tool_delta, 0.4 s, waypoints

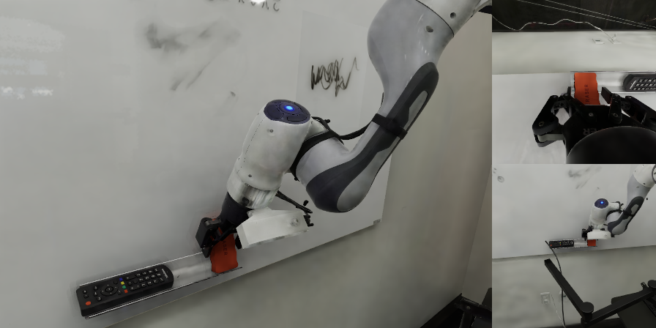R -35 328 598, -29 89 36, -82 -3 -57, 76. Camera 574, 1 23 97, 100 -5 0

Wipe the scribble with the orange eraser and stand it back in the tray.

R500499475500500500513
